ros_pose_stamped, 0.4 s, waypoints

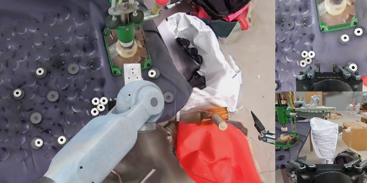R 412 -210 110, 95 14 -29, 15 -99 0, 103. L 534 149 41, 21 11 -97, -23 -96 -16, 28. Camera 291 183 1215, 22 -7 -97, -31 -95 0
right_pose: {position: {x: 0.4121, y: -0.2104, z: 0.1101}, orientation: {x: -0.801, y: -0.059, z: -0.594, w: 0.044}}
right_gripper: {position: 0.1034}
left_pose: {position: {x: 0.5338, y: 0.1495, z: 0.0407}, orientation: {x: -0.985, y: 0.126, z: -0.100, w: 0.067}}
left_gripper: {position: 0.0283}

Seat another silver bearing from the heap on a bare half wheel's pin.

left_pose: {position: {x: 0.5556, y: 0.1989, z: 0.0356}, orientation: {x: -0.954, y: 0.265, z: -0.059, w: 0.127}}
